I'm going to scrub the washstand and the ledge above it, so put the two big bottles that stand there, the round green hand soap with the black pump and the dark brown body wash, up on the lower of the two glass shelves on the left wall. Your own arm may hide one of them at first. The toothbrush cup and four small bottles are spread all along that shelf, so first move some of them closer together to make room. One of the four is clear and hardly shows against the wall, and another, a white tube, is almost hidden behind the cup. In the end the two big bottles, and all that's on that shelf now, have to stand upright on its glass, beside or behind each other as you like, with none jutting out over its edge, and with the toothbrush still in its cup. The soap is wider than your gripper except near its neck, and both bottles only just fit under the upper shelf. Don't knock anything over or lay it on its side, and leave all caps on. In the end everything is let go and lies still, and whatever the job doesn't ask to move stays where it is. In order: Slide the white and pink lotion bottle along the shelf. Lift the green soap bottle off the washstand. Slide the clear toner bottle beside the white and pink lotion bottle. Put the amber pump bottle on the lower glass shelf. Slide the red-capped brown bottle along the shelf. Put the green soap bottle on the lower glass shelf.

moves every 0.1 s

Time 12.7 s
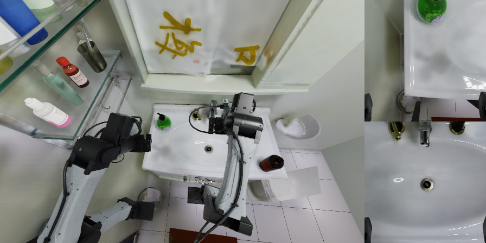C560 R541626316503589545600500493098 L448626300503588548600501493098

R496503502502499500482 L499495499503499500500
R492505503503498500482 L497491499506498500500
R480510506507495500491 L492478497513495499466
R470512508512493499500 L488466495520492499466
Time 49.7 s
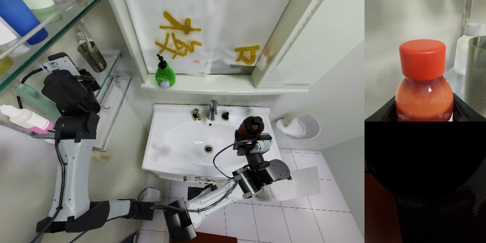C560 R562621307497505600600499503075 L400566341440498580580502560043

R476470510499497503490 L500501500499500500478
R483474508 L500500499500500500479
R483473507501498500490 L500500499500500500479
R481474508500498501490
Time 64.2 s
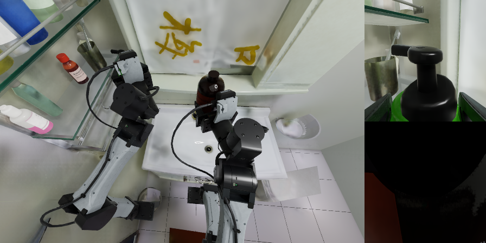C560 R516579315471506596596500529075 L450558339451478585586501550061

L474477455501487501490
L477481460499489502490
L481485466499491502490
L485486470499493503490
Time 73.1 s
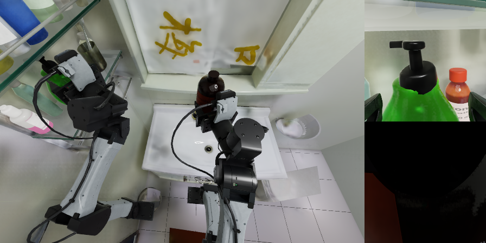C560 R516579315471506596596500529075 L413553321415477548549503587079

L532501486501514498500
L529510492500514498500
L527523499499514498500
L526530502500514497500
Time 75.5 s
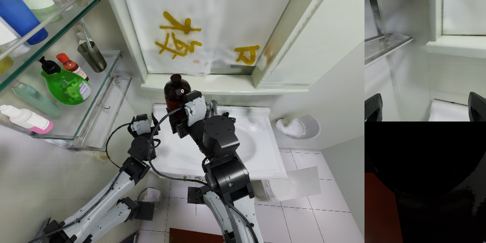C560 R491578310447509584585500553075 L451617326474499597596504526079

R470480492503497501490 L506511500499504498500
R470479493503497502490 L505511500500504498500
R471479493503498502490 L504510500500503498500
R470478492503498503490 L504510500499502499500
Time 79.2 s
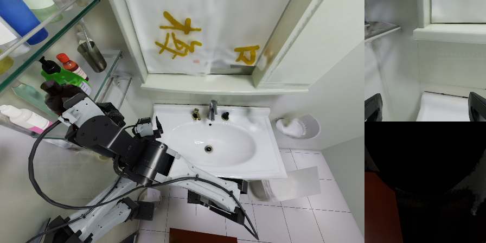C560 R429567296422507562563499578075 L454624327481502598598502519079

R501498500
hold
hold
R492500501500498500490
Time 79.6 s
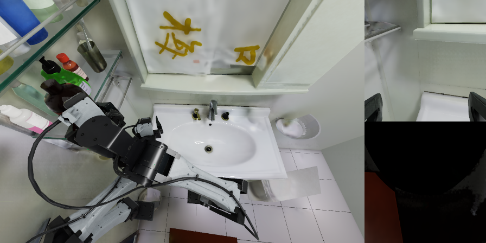C560 R429566296422507563563499578075 L454624327481502598598502519079

R483501503500496500490
R472503505500494500490
R464507506500493498490
R462510505500492497490
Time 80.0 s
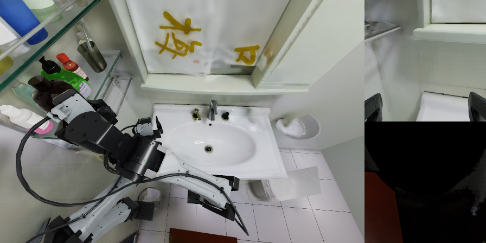C560 R422565297420505560560500580075 L454624327481502598598502519079

R464509504500492497490
R470506502500492498490
R474503501500492499490
R478503501500493499490
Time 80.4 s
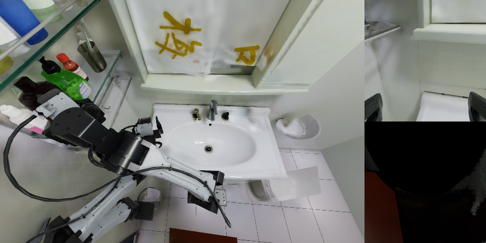C560 R413566298417505555555500583075 L454624327481502598598502519079

R479504501500494498490
R481506502500495497490
R482507502500496497490
R484510502500497498490
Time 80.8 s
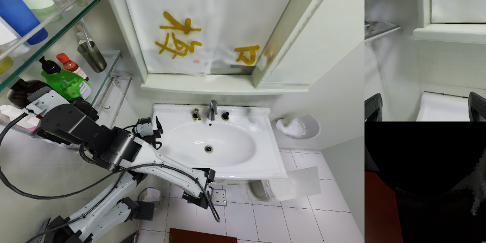C560 R408565298415505553553500585075 L454624327481502598598502519079

R487510502500498498490
R490509501500498498490
R490511501500498498490
R489512501
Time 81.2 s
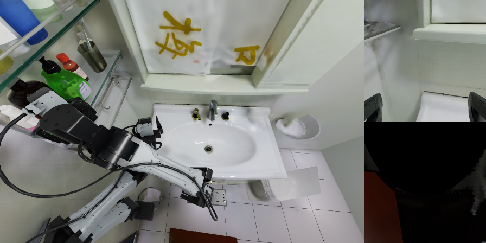C560 R406566299415504553553500585075 L454624327481502598598502519079

R488514500500498497490
R487521500499498496490
R487522500499498495490
R488522501499498494490
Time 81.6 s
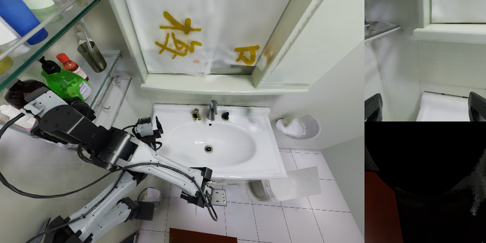C560 R405565299415502553553501585075 L454624327481502598598502519079

R490520501499498495490
R490520501499498495490
R490520501499498495490
R491520501499498495490
R492516501499498495490
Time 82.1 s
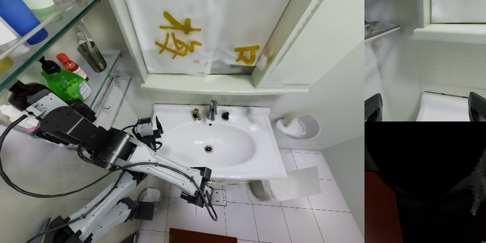C560 R404568299415505552552500585075 L454624327481502598598502519079

R495510500500499497490
R498504500
R498503500
R498503500
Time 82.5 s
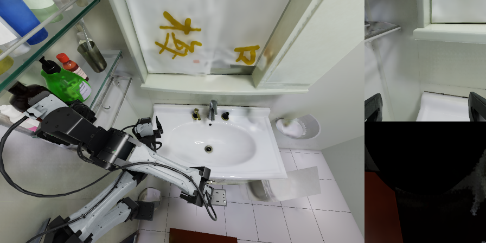C560 R403569299415506552552500585075 L454624327481502598598502519079

R499503500
R499503500
R499503500
R499503500
R499503500
R499503500
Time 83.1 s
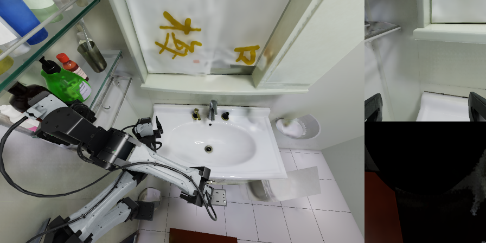C560 R403569299415506552552499586075 L454624327481502598598502519079

R499503500
R499503500
R499502500
R499502500
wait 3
R500501500499500499514
R500501500499500499513
R500501500500500500510
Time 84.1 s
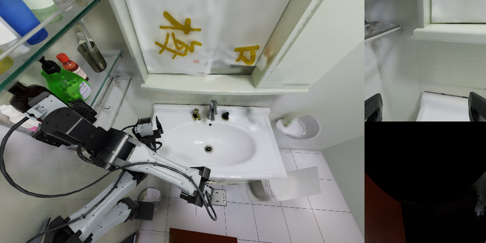C560 R403570299415507552552499586087 L454624327481502598598502519079

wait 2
R499502501
R499502501
hold
R503502499
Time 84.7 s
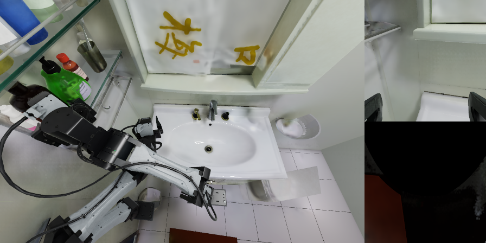C560 R403569299415505552552499586087 L454624327481502598598502519079

R506501497
R518501490
R532493482
R544485477
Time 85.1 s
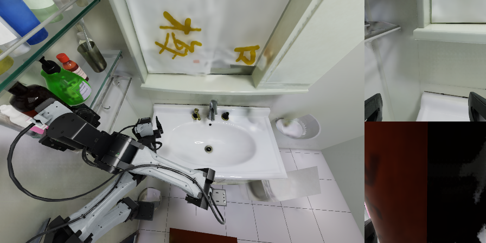C560 R406574296414509550550499586087 L454624327481502598598502519079

R548482477501501503500
R544486480501501503500
R538494485
R530501489
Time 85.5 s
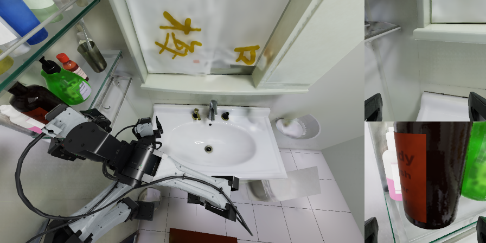C560 R419570288413506549549499587087 L454624327481502598598502519079

R525502491
R521501493
R521499494500503501500
R519498495500503501500
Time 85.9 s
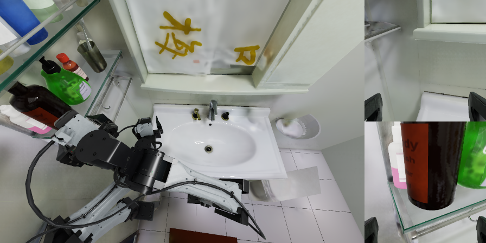C560 R424571285413507549549499587087 L454624327481502598598502519079

R518498496500503501500
R514498499500503501500
R513499499
R513501499
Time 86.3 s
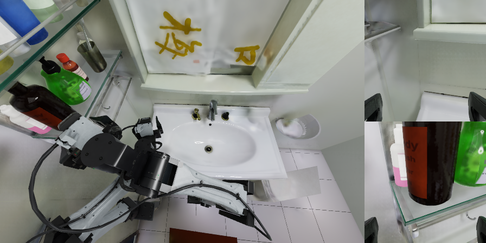C560 R427571283413506549549499587087 L454624327481502598598502519079

R513500498
R514499498
R515499498
R513500498
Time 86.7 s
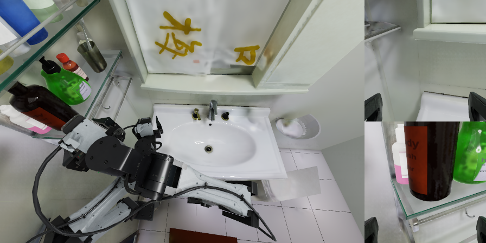C560 R429570282413506549549499587087 L454624327481502598598502519079

R511500500
R508501501
R507503502
R506503502
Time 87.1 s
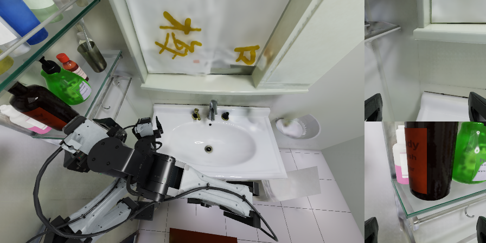C560 R430570282413506549549499587087 L454624327481502598598502519079

R506502502
R506500501
R504499501
R502500501
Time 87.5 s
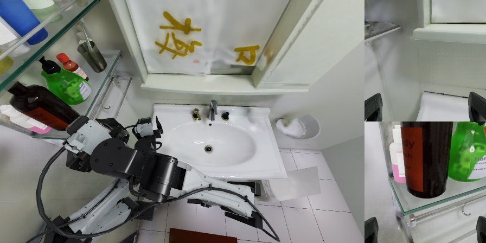C560 R431570282414505551551499586087 L454624327481502598598502519079

hold
hold
hold
hold
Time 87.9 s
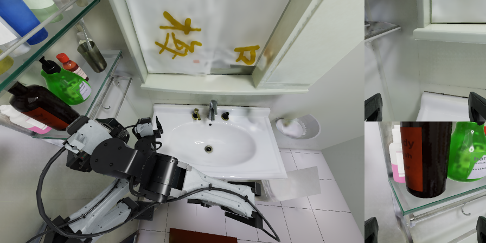C560 R431570282414506551551499586087 L454624327481502598598502519079

hold
hold
hold
hold
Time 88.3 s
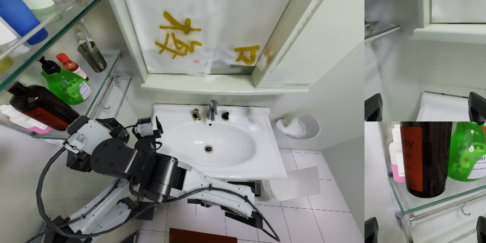C560 R431570282414506551551499586087 L454624327481502598598502519079

hold
hold
hold
hold
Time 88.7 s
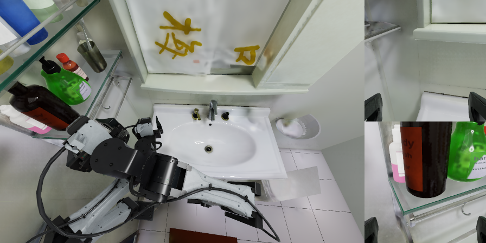C560 R431570282414506551551499586087 L454624327481502598598502519079

done
